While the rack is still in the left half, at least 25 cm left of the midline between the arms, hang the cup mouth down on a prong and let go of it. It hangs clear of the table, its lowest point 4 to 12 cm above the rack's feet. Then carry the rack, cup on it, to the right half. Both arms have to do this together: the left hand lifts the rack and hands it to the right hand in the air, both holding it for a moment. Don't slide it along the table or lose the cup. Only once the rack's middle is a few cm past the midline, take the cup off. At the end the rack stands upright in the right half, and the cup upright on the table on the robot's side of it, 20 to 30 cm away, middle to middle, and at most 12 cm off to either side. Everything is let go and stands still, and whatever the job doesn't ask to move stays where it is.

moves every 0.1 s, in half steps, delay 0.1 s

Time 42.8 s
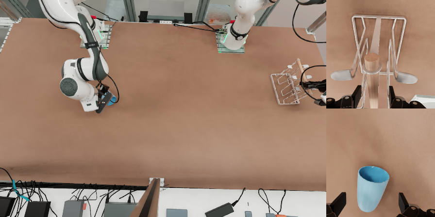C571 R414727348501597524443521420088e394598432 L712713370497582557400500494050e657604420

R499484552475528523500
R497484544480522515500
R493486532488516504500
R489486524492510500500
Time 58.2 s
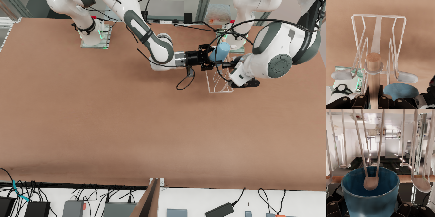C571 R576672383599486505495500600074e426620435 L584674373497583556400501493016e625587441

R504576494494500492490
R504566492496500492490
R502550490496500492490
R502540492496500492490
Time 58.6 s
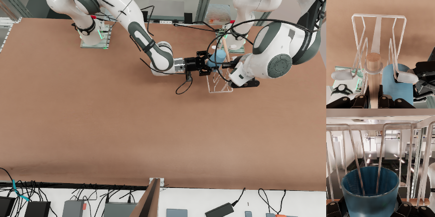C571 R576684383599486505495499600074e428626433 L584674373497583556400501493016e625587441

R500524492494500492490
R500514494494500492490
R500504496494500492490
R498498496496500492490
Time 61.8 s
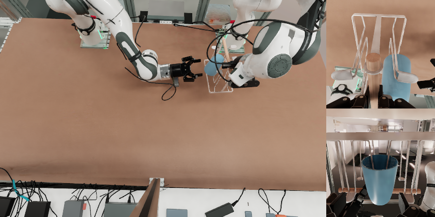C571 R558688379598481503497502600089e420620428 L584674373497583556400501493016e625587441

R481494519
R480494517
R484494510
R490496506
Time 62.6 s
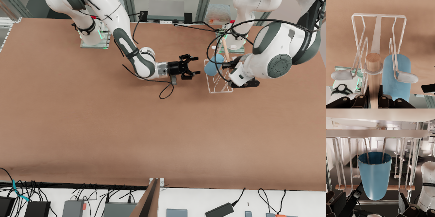C571 R554687381598483505496503600089e418617429 L584674373497583556400501493016e625587441

R508504500
R506504498
R506502496
R506502494
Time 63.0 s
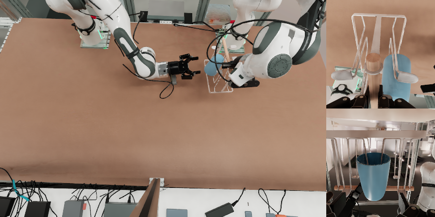C571 R555687382598483505495503600089e418617429 L584674373497583556400501493016e625587441

R504502494
R486492492502500504500
R468482491502502510500
R440466488503504522494 L494500498500496500490
R414452488503504534494 L486500498500492500490
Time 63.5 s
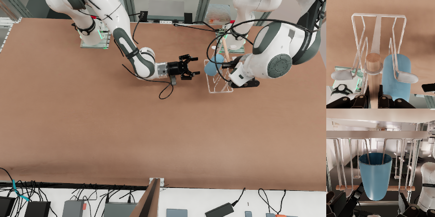C571 R553687380599485505496503600088e416614431 L584674373497583556400501493016e625587441

R394438491503504542491 L466502497500480500490
R380430495503506544500 L446504495500470502490
R374432499503506544493 L418506494500456502490
R372440504503508544500 L400508493500448502490
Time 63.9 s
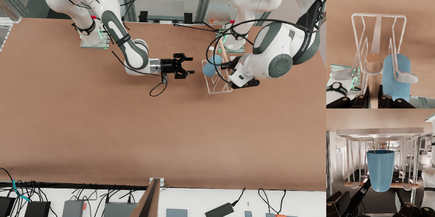C571 R541679376600505503496502600079e408602438 L580674373491583555402502481016e624587441

R374446503503508542492 L386510495500440502490
R378450503503508542500 L382510495500438502490
R380454503503506542492 L380510497500436502490
R382456501503508542500 L384506499500434502490
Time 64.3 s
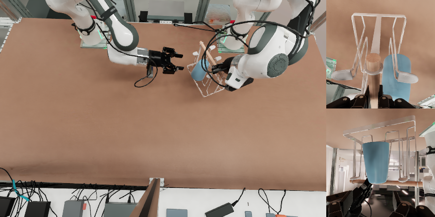C571 R525671374596526501498501600071e397590449 L563676370474583550412502453016e624586442

R386460499503508540492 L386502501500434502490
R388464499503508540500 L388498503498434502490
R390470501503508540491 L390496505498432502490
R392472499503508540495 L390496505498432502490
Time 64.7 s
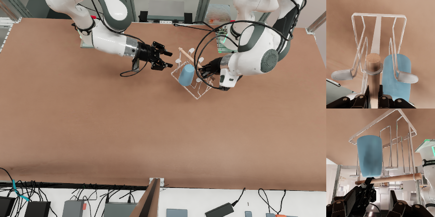C571 R510665372589546500500500600062e388585457 L545678368459582539432502427016e622586445

R394476501501510540489 L392496505498432502490
R398480501501510540494 L394496503498432502490
R404486501501510540488 L396496501500432504490
R412492500501508538494 L400496501500434504490
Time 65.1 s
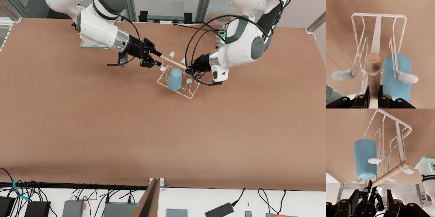C571 R498662371578563499502499600051e383582463 L531679368450583526456501410016e621584449

R416496502501508538489 L414494500500442504490
R416498504501506536494 L426492500500448502490
R440512506503506530494 L448490499498460502490
R464524507503504524500 L464486499498470504490
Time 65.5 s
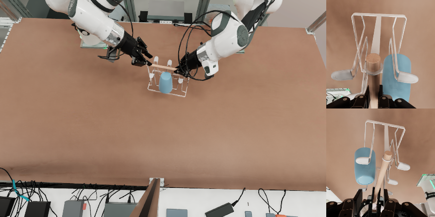C571 R485663369562578496506500600039e379581466 L516680367445583510484501401016e618584452

R496542508500502514500 L480486499498480504490
R518554507500502508500 L492486498498486504490
R532562501 L496484498498490504490
R540566493 L496484500498492504490
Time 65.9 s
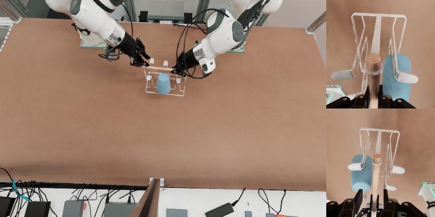C571 R485667370558581497506500600039e380581466 L514681367444583507490501401016e618584453

R542560491 L496484500498494504490
R542550491 L496484500498494504490
R538536491 L498486502498494504490
R536524491 L498490504
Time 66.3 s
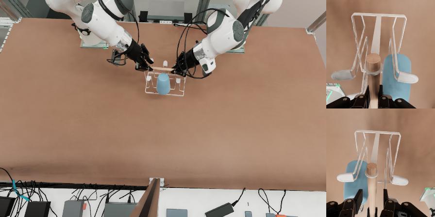C571 R488676370555583496507500600039e384583462 L514680367443582506491501400016e618584453

R532514491 L500494504
R530508493500502494500 L502498504
R528504493500502494500
R526502493500502494500
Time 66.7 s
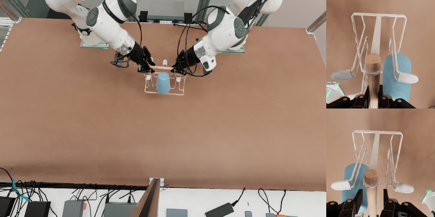C571 R490680370555584496507500600039e385583460 L514678368442582504493500400016e618583455

R524500495500502494500 L500502496
R524498495500502494500 L498500496
R522498495500502494500 L498500496
R522498495500502494500
R522498495500502494500
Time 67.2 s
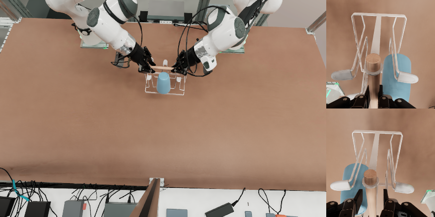C571 R491680369555584496506500600039e386584459 L514679367443582504493500400016e618583455

R518500496500502494500
R512500496
R504500496
hold
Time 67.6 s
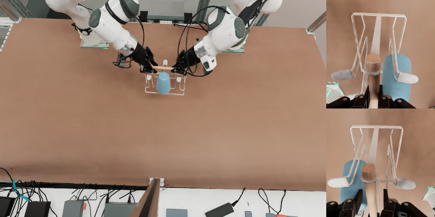C571 R494680369557582496508499600039e387584459 L514679368443582504493500400016e618583455

hold
R496498498
R496498500
hold
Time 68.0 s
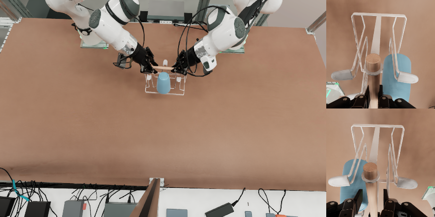C571 R494680369557582496508500600039e387584458 L514679368443582504493500400016e618583455

hold
hold
hold
hold
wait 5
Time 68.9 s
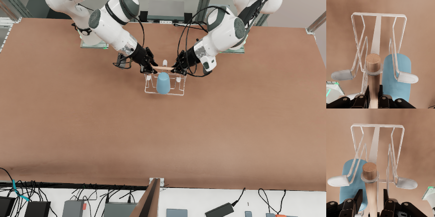C571 R493680369557582496507500600039e387584458 L513679367442582504493500400016e618583455

hold
hold
hold
R498500502500500500462
R498500502500500500462
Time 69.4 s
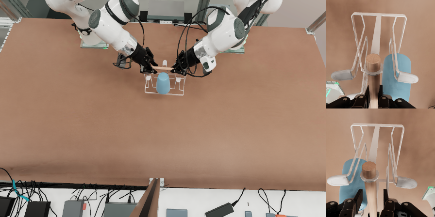C571 R493680369557582496507500600038e387584458 L513679367442582504493501400016e618584454

R498500502500500500463
R498500502500500500479
R498500502500500500484
R498500502500500500484
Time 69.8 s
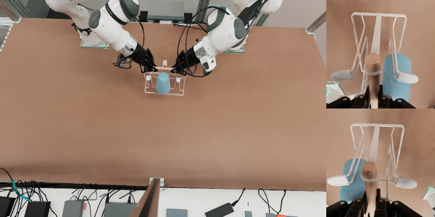C571 R493680369557582496507500600016e387584458 L513679367442582504493501400016e618584454

R498500502500500500484
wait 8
L502500500500500498522
L502500500500500498522
L502500500500500498522
R500496498 L504504502500500498513
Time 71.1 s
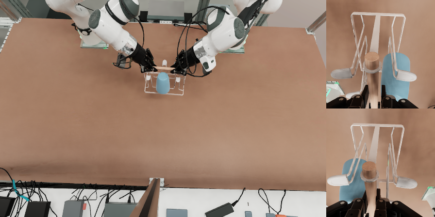C571 R493681370557582496507499600016e387584458 L513677367442581504493500400037e618584454

R504488494 L508510504
R506484492 L508512506
R506484492 L508512504
R506488494 L508510504
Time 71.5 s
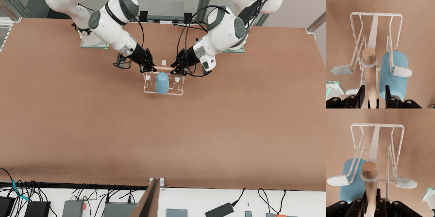C571 R492681370557582496507500600016e387584459 L513677367442581504492500400038e618584454

R506494494 L506510504
R504498496 L504508502
R504502498 L502504502
R502504498
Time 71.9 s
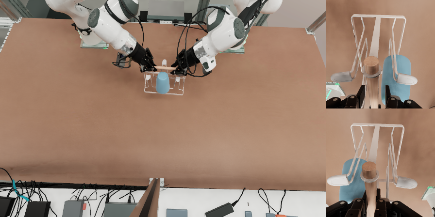C571 R493679369557582496507500600016e386584459 L513679367443582505492501400038e618584454

R502504498
R502504498 L512482498
R502504498 L522466497
R502504498 L544436495500500502500
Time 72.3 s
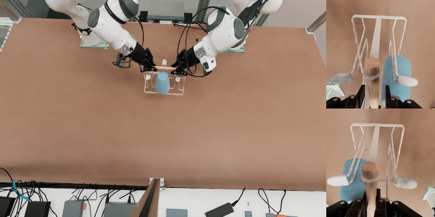C571 R493679369557582496507500600016e386584459 L514678367443582505493501400038e619583456

R502504498 L562412496500500504500
R500504496500496500490 L574410490500502514505
R496502494500494500490 L578418486501504522505
R486502486500482500490 L573450480503510540516
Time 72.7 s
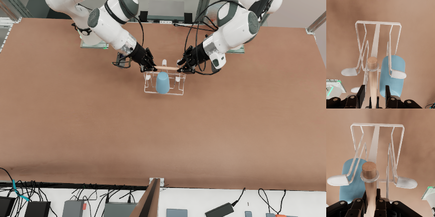C571 R493679369557582496507501600016e386584459 L524667365440580505493501400042e622582460

R474500483500472500490 L569482474505512552511
R459496473500458500490 L563508468506514562522
R451494465500450500490 L555520460506514566512
R445494462500444500490 L515528456506514566518
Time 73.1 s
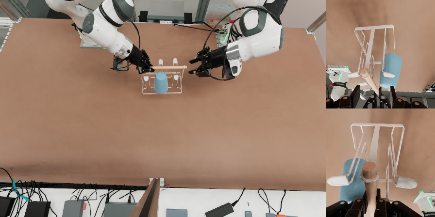C571 R487678367557582506489501599016e386584456 L536666362422562513486503401064e625582458

R443496458500442502490 L479534449506514564508
R441500458498440504490 L420544446508516562511
R439504458498438506490 L378546439510518560505
R439504460498436506490 L346550434510520558508
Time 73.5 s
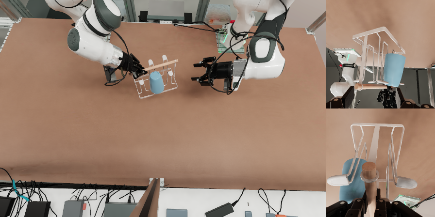C571 R479676363555581520464502593016e386586450 L534672359411540521479504402074e625586445

R437506460498436506490 L328554431510520556500
R437506458498436506490 L320556429510518556508
R435506458498436506490 L320556429512518558500
R433506458498436506490 L334552431510516556507
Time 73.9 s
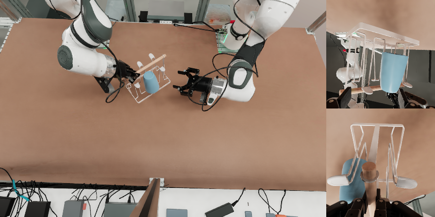C571 R470675358546582534437503577016e388591440 L512681355407517533467505406082e618600421

R431504456498436508490 L350546430509512552500
R435504458498442508490 L386532435505506544500
R439504460498446508490 L416516442503502536500
R453506469500458508490 L451498451501498526500
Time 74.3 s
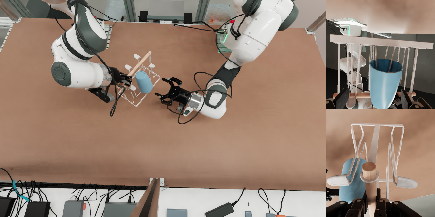C571 R459673352532583546415505552016e390599429 L491691350410496542457504410087e609624404

R463508477500468508490 L473484459499496520500
R476510485500480508490 L485476466498494514500
R482510493500488508490 L489476472498494512500
R484508496500492506490 L491478476500494512500
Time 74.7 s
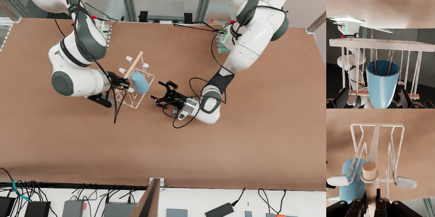C571 R457674349527583549409505542016e392604424 L489691348410493543457502410087e607631401

R484508500502494508490 L491482480500494510500
R484508502502496508490 L492488482500496510500
R484508502502496508490 L494494488500496508500
R488508500500496506490 L496500492500498506500
